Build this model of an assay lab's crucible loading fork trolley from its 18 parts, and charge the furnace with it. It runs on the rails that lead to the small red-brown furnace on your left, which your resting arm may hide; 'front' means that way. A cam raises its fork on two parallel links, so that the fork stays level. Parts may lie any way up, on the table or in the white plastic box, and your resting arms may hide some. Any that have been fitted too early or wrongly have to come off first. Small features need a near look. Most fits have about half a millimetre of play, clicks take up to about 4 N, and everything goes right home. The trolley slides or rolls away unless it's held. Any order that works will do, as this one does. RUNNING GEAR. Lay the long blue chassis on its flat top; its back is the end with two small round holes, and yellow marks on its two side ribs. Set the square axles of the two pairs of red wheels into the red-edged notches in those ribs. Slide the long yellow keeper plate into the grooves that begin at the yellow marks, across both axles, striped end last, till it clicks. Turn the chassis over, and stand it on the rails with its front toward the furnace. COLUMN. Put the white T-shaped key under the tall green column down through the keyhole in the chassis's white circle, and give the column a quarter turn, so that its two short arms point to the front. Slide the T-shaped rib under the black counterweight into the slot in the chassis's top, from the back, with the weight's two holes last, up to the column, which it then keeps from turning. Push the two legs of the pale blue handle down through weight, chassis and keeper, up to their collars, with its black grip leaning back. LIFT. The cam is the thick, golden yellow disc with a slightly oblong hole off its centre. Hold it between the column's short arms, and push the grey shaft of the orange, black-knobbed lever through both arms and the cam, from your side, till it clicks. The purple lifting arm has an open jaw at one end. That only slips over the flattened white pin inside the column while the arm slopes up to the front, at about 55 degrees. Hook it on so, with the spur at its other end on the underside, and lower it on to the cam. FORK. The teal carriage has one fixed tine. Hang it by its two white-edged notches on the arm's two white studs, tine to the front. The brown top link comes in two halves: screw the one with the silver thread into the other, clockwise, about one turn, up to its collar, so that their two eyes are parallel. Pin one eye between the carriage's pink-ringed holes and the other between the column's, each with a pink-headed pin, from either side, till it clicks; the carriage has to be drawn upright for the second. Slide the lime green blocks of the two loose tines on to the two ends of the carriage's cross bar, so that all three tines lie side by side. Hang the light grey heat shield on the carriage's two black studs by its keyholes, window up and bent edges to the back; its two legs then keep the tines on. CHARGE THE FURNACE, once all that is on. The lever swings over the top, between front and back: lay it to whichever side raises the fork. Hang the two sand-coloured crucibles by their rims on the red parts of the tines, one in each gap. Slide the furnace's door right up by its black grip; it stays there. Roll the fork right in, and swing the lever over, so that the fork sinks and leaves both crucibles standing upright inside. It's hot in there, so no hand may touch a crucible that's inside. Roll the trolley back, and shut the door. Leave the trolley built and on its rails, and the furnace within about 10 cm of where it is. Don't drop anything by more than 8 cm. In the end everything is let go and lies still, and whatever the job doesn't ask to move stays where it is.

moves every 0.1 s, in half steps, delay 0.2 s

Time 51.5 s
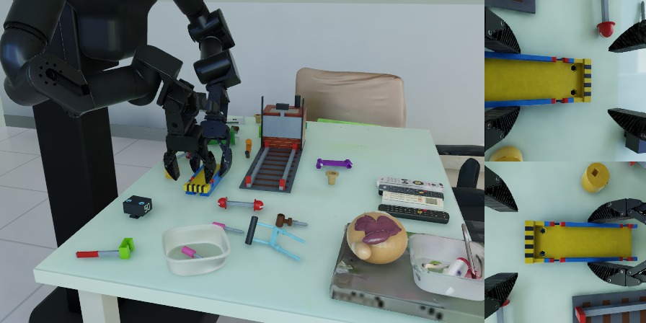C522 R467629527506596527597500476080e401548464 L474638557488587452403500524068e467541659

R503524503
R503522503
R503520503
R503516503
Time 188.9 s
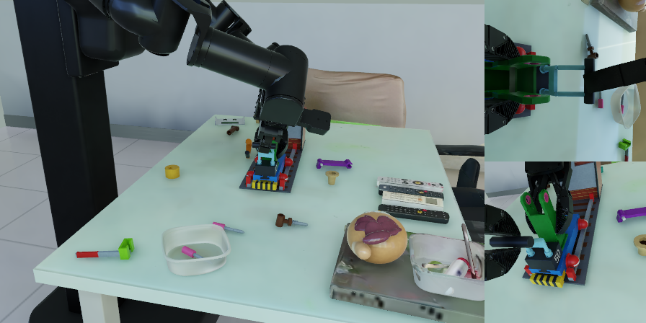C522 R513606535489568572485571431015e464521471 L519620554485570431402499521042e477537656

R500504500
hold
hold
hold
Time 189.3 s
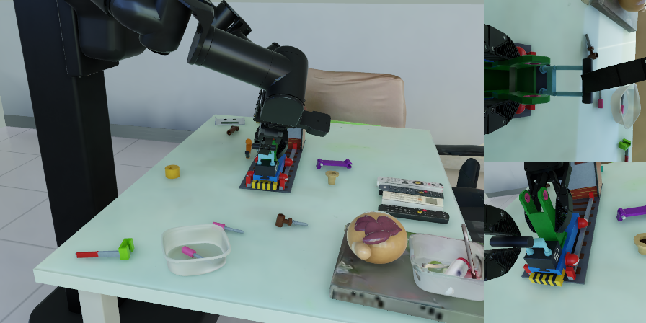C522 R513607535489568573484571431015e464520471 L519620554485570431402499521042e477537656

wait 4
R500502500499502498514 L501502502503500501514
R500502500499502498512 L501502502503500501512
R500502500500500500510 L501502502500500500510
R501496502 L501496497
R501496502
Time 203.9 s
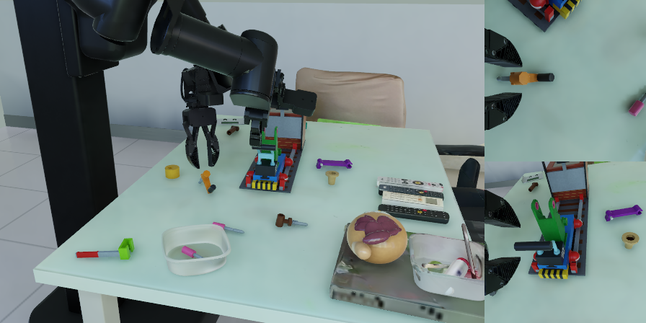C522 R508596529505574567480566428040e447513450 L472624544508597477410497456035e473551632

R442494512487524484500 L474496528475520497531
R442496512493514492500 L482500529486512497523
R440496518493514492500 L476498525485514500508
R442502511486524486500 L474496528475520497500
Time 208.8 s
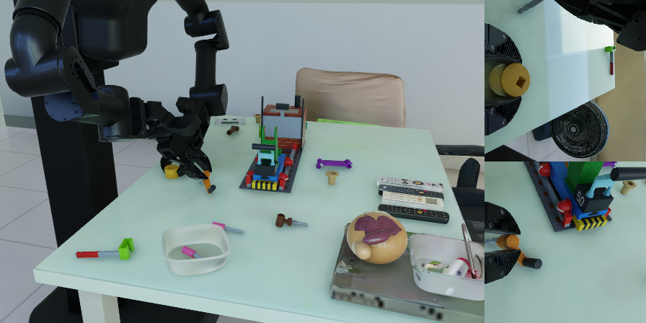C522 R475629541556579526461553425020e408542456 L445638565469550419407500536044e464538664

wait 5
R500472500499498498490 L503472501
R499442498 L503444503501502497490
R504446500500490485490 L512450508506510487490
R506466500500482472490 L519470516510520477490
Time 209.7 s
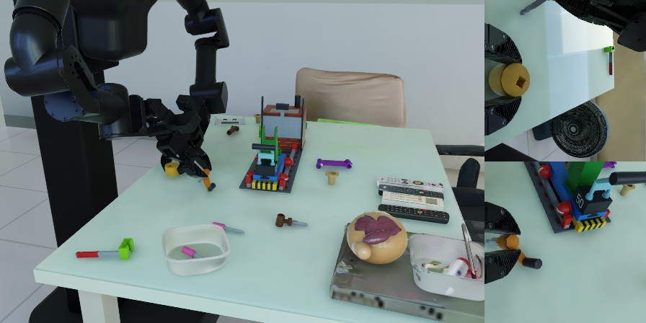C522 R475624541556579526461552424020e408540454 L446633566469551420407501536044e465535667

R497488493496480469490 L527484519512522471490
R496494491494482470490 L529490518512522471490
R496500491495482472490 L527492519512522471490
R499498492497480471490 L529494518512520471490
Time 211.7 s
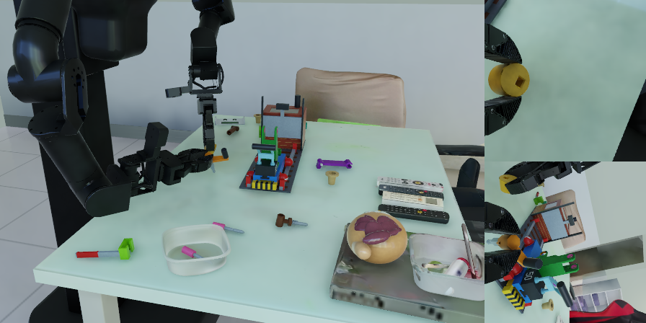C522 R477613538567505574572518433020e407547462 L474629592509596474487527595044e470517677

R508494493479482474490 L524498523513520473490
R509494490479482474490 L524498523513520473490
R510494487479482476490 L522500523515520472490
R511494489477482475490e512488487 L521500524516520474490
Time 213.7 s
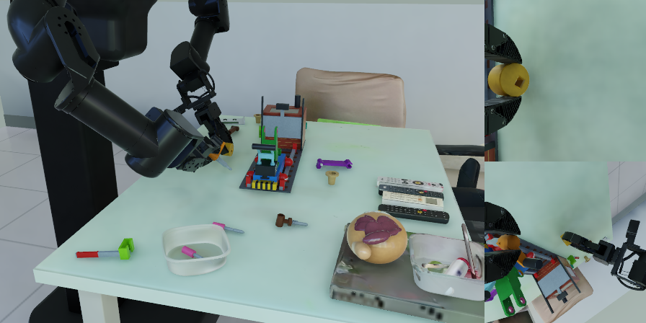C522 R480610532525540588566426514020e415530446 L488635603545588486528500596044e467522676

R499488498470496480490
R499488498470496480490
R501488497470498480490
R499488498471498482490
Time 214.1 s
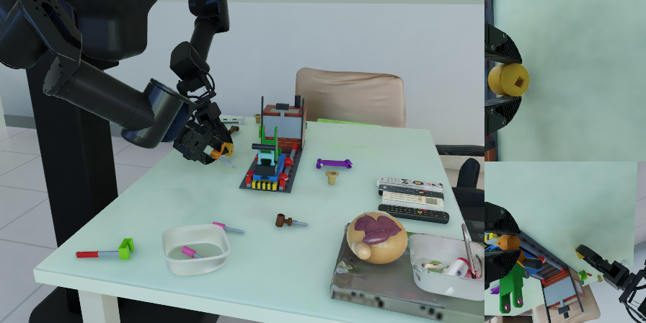C522 R481609531530555578553422534020e410523441 L487635603545588486528501596044e467522676

R497490499471496482490
R499490498470496480490
R499490498470498480490
R497490499471498482490
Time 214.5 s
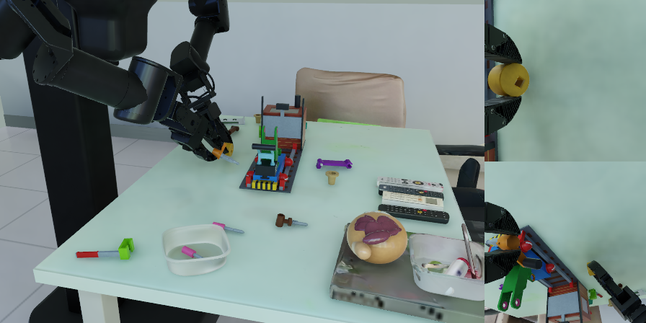C522 R482608529538567564541426553020e406519439 L487635603545588486528501596044e467522676

R497492499471498482490
R497492499471498482490
R496492501474498483490
R497492503476498484490
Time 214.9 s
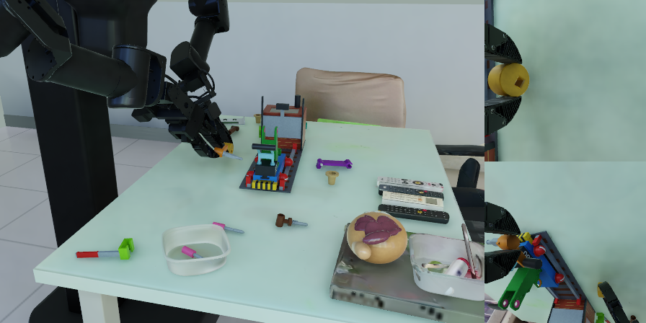C522 R483606527549574546528436572020e403519439 L487635603545588486528501596044e467522676

R497494503480498489490
R497496503484498492490
R501496502487500490490e489516509
R498496501488500492490e489514509
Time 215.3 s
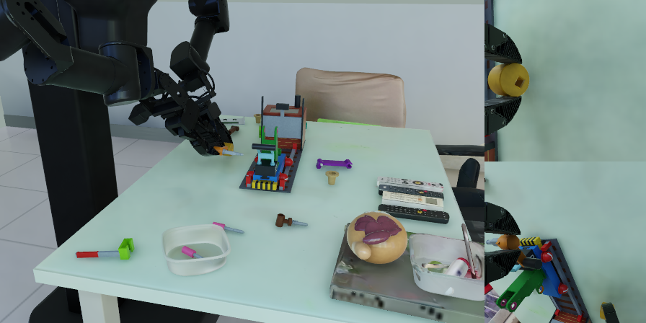C522 R483605526556575535521447582020e402521440 L487635603545588486528501596044e467522676

R496498501494500496490
R500496504
hold
hold
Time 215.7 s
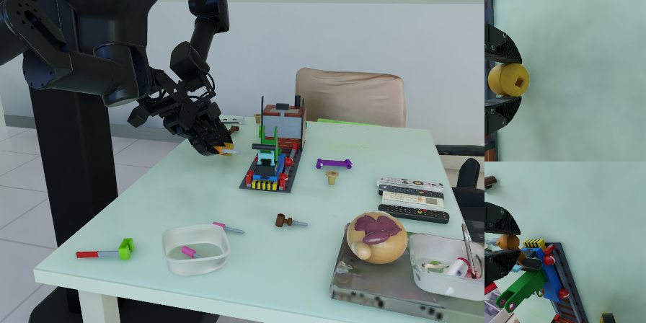C522 R483605527558575531519450584020e401523441 L487635603545588486528501596044e467522676

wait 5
L500506500
L503512501
L501512502
L501508502
L501506502
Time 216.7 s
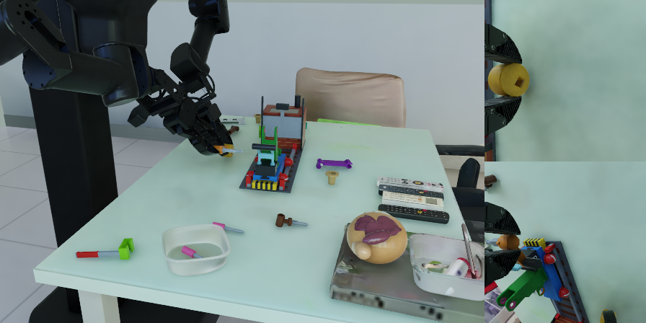C522 R483605527559575531519450584020e401523441 L488636603546588486529501596044e467523675

L501506502
L499506503
L498504501
L500500500
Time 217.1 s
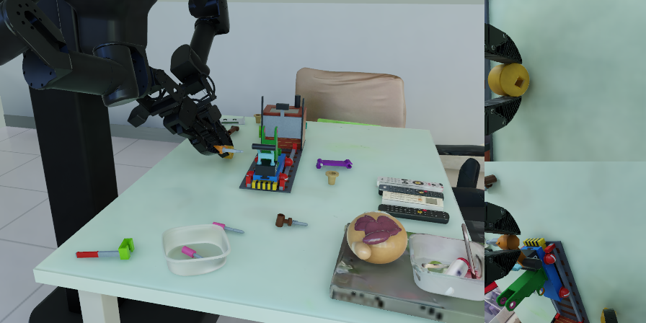C522 R483605527559575531519450584020e401523441 L488637603546588486528501596044e467524675

hold
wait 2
L500500500500500500514
L500500500500500500506
hold
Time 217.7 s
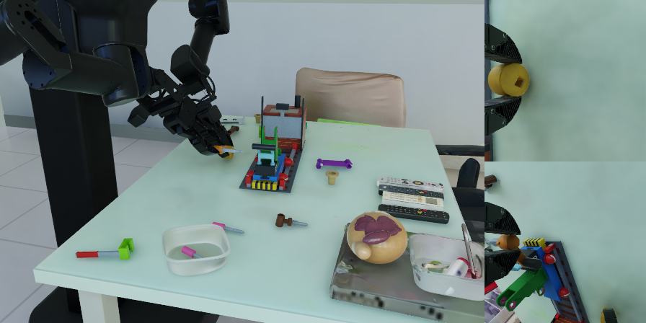C522 R483605527559575531519450584020e401523441 L488637603546588486528501596044e467524675

hold
hold
hold
L500502500503500514500
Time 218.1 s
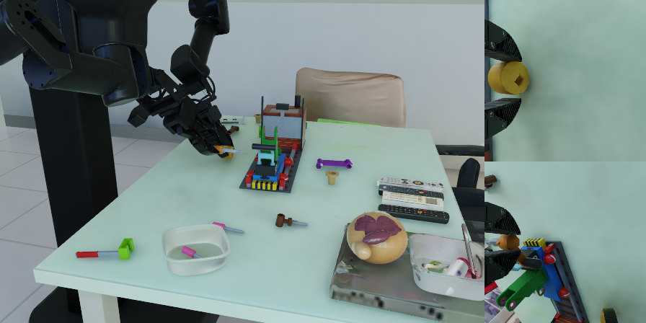C522 R483605527559575531519450584020e401523441 L488637603546588486528501596049e468523675

L500502500509500527500
L516494496509500527500
L517494495509500527500
L514496498509500529500
L516496496509500529500
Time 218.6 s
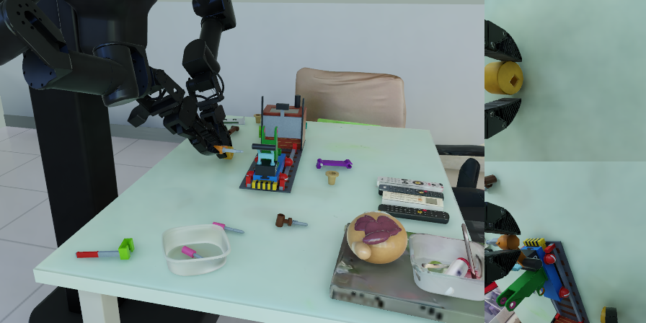C522 R483605527559575531519450584020e401523441 L486639604524597493528500596049e472521673

L517498495509500529500
L518498497509500529500
L519498499506500515500
L517500500
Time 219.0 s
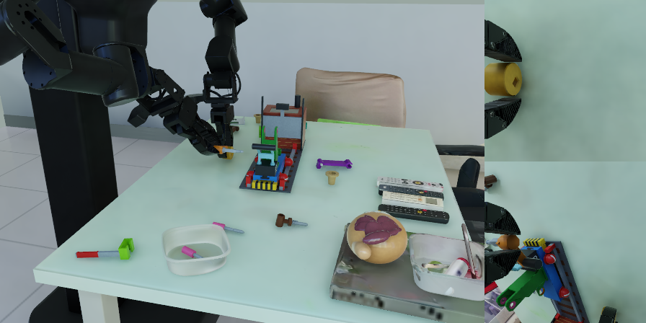C522 R483605527559575531519450584020e401523441 L486638603503600499528500596049e478521670

hold
hold
hold
L498502501
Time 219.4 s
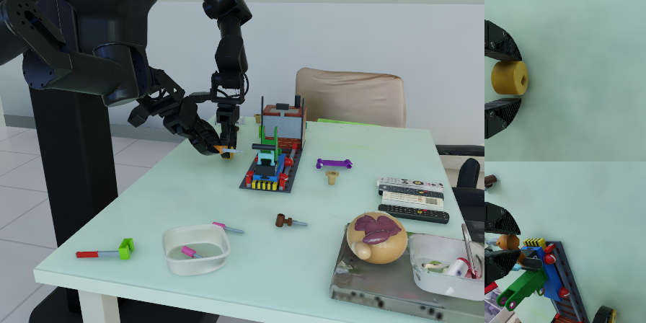C522 R483605527559575531519450584020e401523441 L488638603500600500528500596049e480521668

L496502501
L496502501500500500460
L499502503500500500460
L498500501500500500460
L498500501500500500460
L499500503500500500460
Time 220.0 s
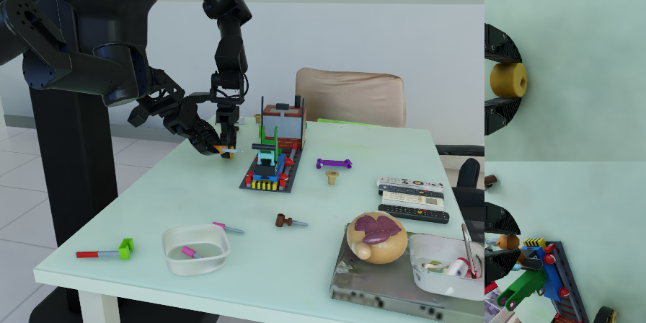C522 R483605527559575531519450584020e401523442 L488638603500600500528500596044e480521668

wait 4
R504482520 L500474500
R506464543 L502446499
R511462565 L520446485487500501490
R513472570 L537460474476498503490
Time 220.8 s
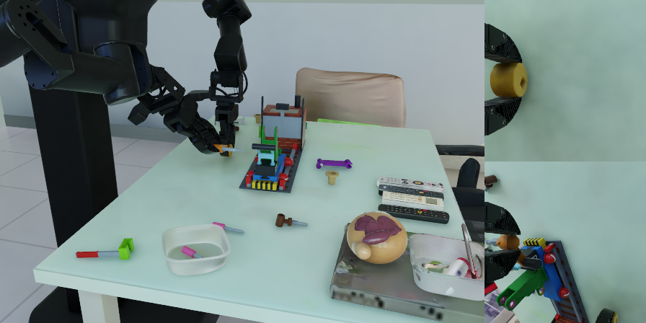C522 R483603529558575530520451585020e402525442 L487635604499600501528499596044e480520669

R510480567 L541470479478496505490
R509488570 L544476480480498504490
R510496572 L542480476478498505490
R510500572499500498490 L546480479480496504490
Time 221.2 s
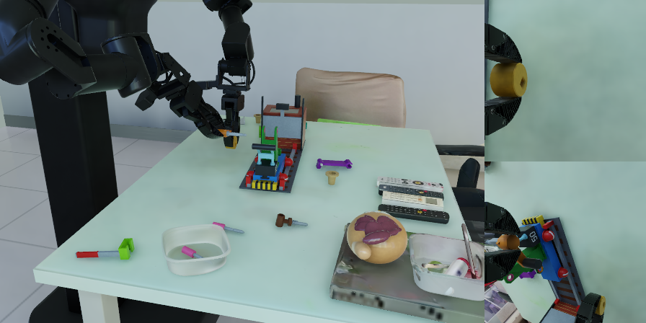C522 R486598542559575531520450584020e407534449 L491628599495599486527515595044e479514673

R511510569 L546480479478496505490
R507524571 L546482479476498505490
R507528564 L545484482480498504490
R505542554 L544482480480496504490
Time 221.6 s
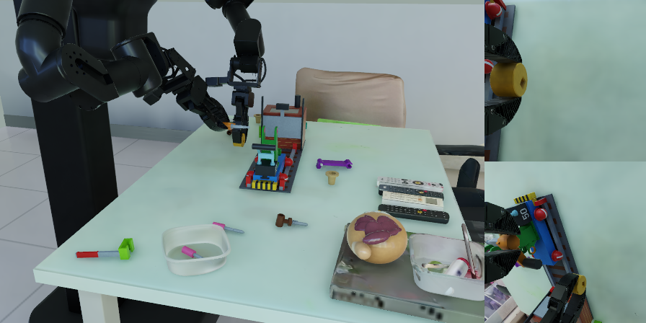C522 R489599558560574530519450584020e413545461 L499624594490594467524534591044e480512673

R504556546e498532553 L541480473476498505490
R501562539e493528548 L542482476478498505490
R502566532 L548480474476498505490
R504570526 L551478471472496505490
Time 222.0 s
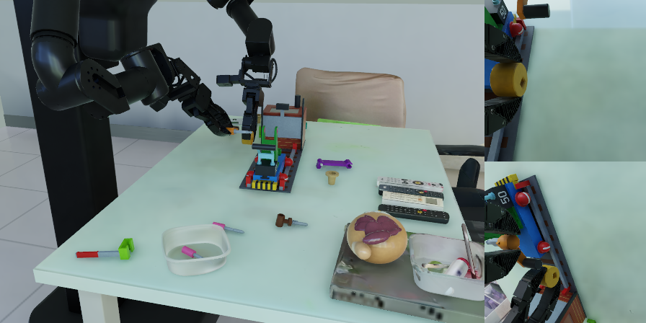C522 R490607567560574531519450584020e414551470 L505621590487588455521547586044e482512672

R500556517 L541484479480496504490
R509544511 L540484477478498505490
R519540510 L549476465471498508490
R517526504 L539484480482498503490
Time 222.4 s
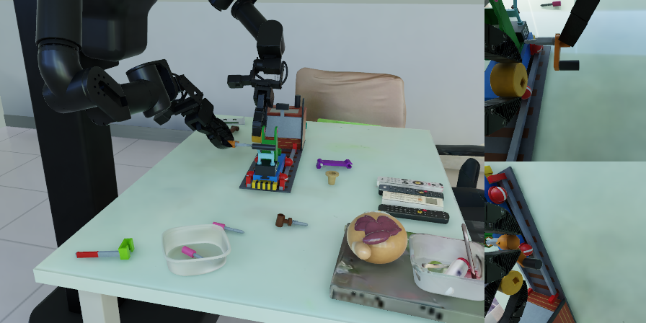C522 R491618572560574531519450584020e414555477 L512618585484578440517562576044e485513669

R520510496 L534488482486498502490
R527502493 L531486476481498506490
R523500493 L530488479484498504490
R512500497 L524494479490498502490
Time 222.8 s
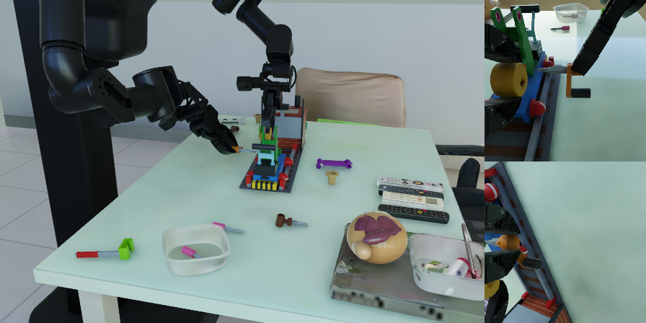C522 R495622573559575531519450584020e416556479 L519614580481565427513576564044e488516663

L519498477490498502490
L514498477490500502490
L510500487
L504502488
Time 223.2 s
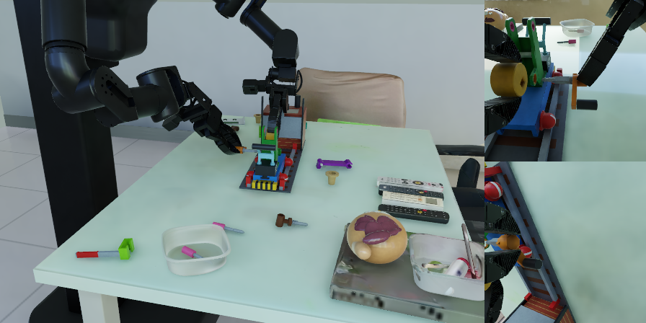C522 R496622572560574530519450584020e418556479 L523614577481560422511580559044e491519659

L501504487e496512495
L500506485e495514493
L500506483
L500504485
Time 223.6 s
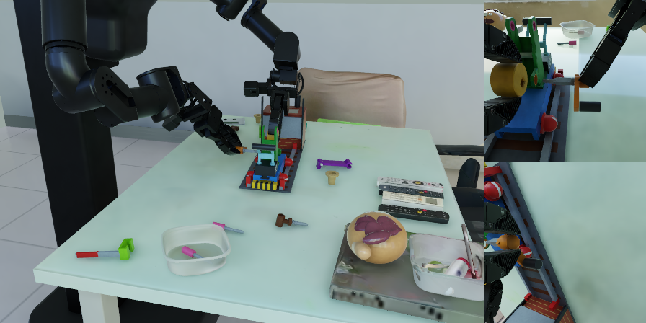C522 R496622572559574530519450585020e418556479 L522615575481560422511580559044e491520657

L503502490
L504498494
L505496496
L505496496
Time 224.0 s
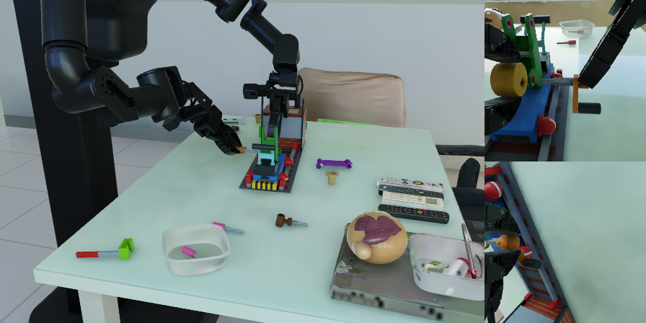C522 R496622572559574530519450585020e418556479 L522616574481559422511580558044e491522656

L505496496
L505496496
L503496497
L503498497
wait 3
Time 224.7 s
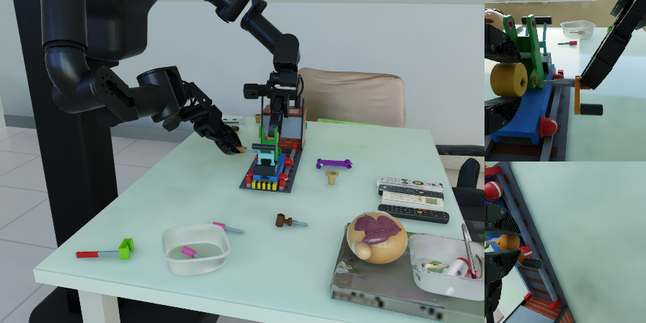C522 R496622572559574530519450585020e418556479 L522616573481559422511581558044e491522656

hold
L501498497500500500508
L503498497
L503498497
hold
L500504494
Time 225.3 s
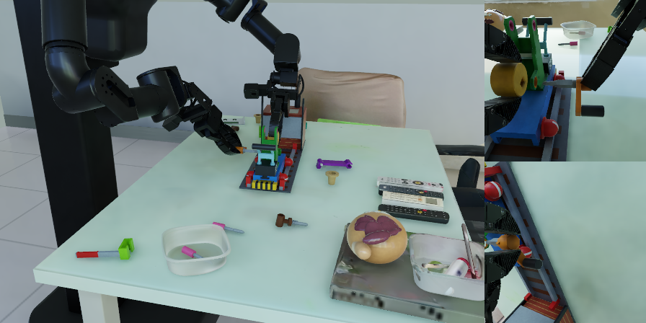C522 R496622572559574530519450585020e418556479 L523615573481559422511581558044e491522656

L498508490
L497506493
L497508493
L496510491
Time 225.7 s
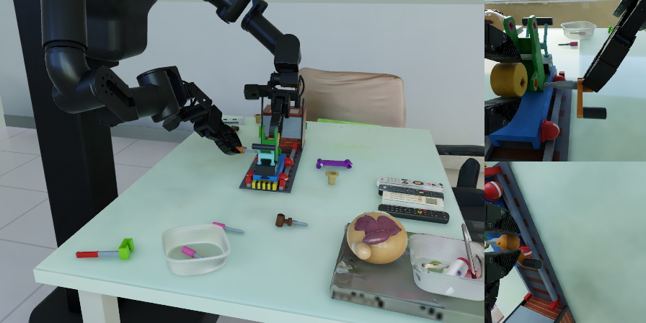C522 R496622572559574530519450585020e418556479 L523616571481559422511581558044e492523655

L497508493
L496508495
L497510493
L495508493
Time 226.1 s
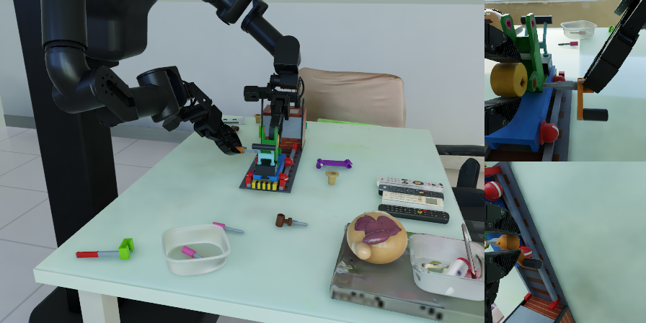C522 R496622572559574530519450585020e418556479 L523617570481559422511581558044e492523654

L495508493
L494512491
L495508493
L496510495
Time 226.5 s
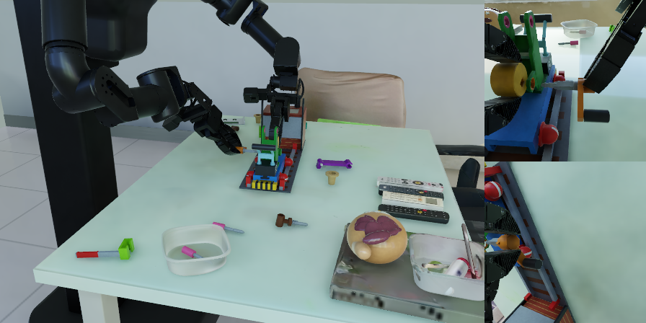C522 R496622572559574530519450585020e418556479 L522618568481559422511581558044e492524653

L497512493
L494512490
L494514491
L497512497
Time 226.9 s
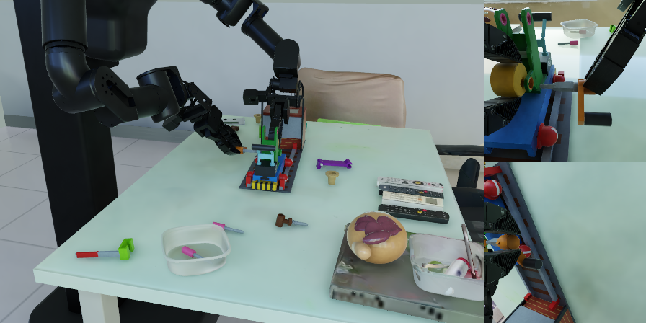C522 R496622572559574530519450585020e418556479 L522619566481559421511581558044e492525652

L500500500
L500500500
hold
hold
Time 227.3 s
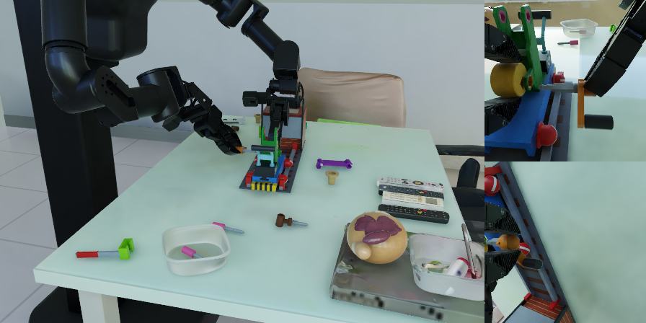C522 R496622572559574530519450585020e418556479 L522620565481559422511581558044e492526651

hold
L500500504
L499500509
L501500513499502498500
L501500513
L501500508
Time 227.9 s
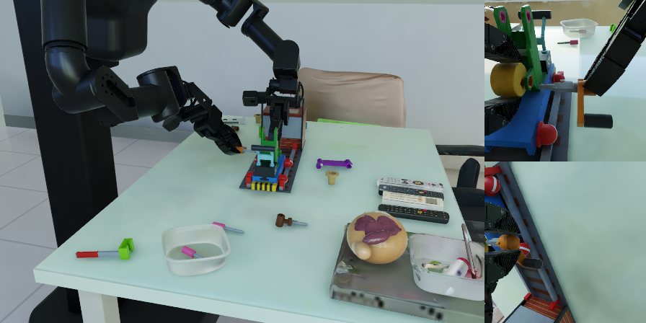C522 R496622572559574530519450585020e418556479 L522620566481559422512581558044e492525651

L500502506
L500502504
L500502504
L500502504
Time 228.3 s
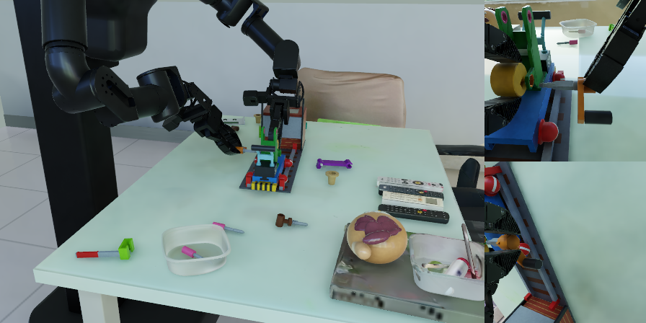C522 R496622572559574530519450585020e418556479 L522620567481559422512581558044e492525651

L500502504
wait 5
L499496496500502500500
L497492493501504502500
L499494492
L500498494
L497504493
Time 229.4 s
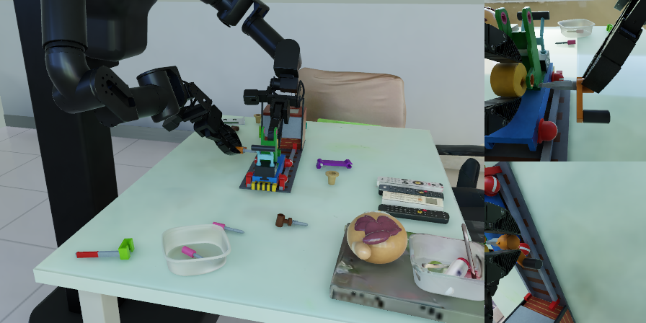C522 R496622572559574530519450585020e418556479 L522619567479559422513581558044e493525651

L497508486
L497508486
L496508489
L496510489
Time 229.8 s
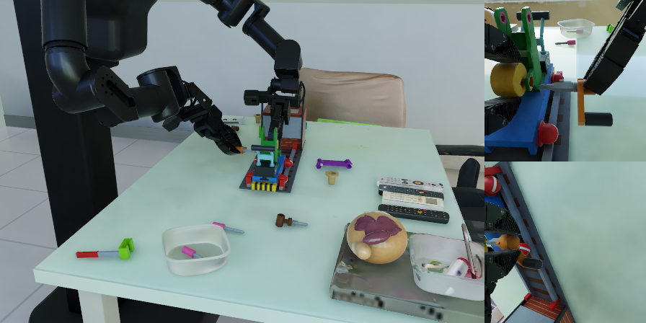C522 R496622572559574530519450585020e418556479 L521619565479559422513581558044e493525650

L496508489
L496506489
L496508491
L496506491
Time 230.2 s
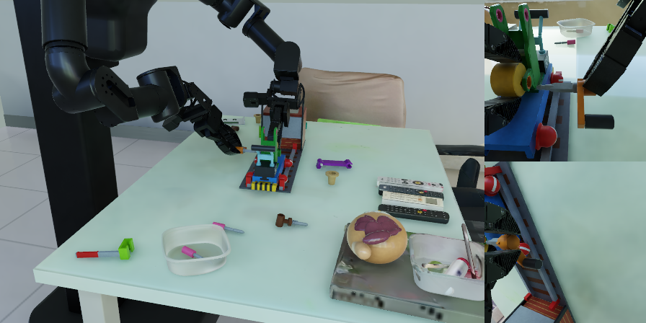C522 R496622572559574530519450585020e418556479 L521621564479559422513581558044e493526649

L498504494
L499502496
L499500496
L498500494
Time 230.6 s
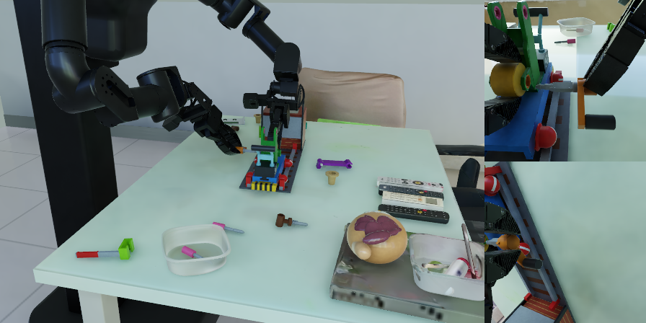C522 R496622572559574530519450585020e418556479 L521621563479559422513581558044e493527648

L498500494
L499500496
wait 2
L499500496
L499500496
L499500496
L498498494
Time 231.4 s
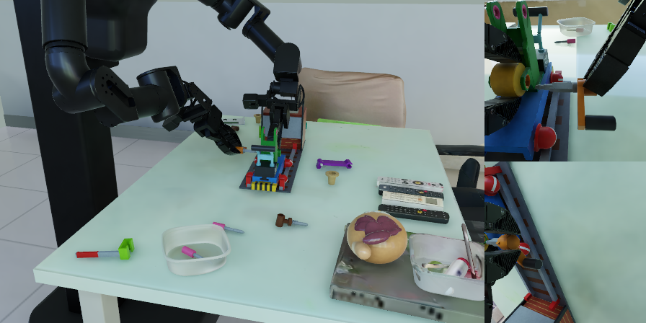C522 R496622572559574530519450585020e418556479 L521622563479559422513581558044e493527648

L499498496
hold
hold
hold
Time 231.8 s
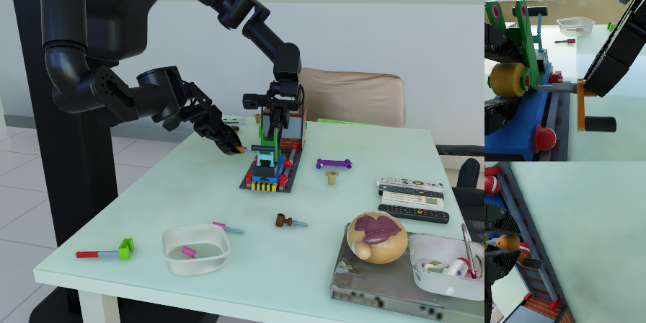C522 R496622572559574530519450585020e418555479 L521622562479559422513580558044e493527648

R500498496
R499496492499502498490
R500496489
R498498490
R497498493
R499498496
R507500495
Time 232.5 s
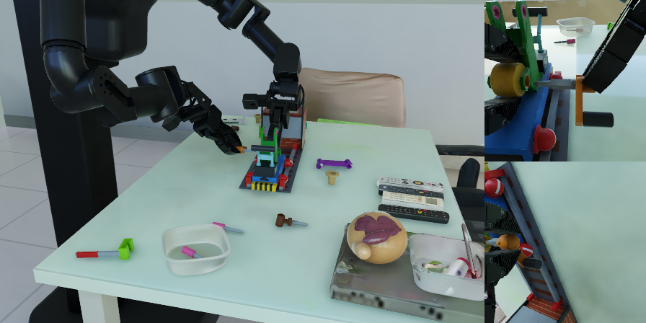C522 R496621571560574530519450585020e417555478 L521621562479559422513581558044e493527648

R512502493
R510500494
R511500496
R514500497
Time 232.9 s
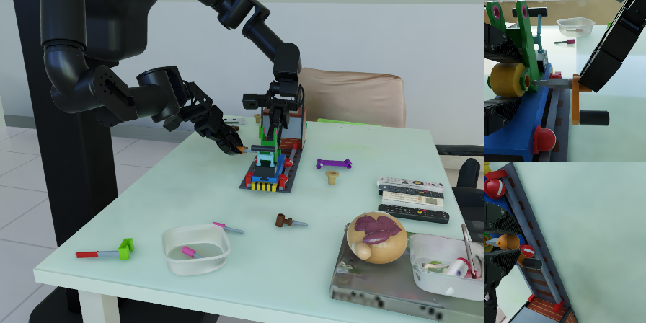C522 R498621570560574530519450585020e418555478 L521621562479559422513581558044e493527648

R514498497
R512498497
R512500497
R512500497
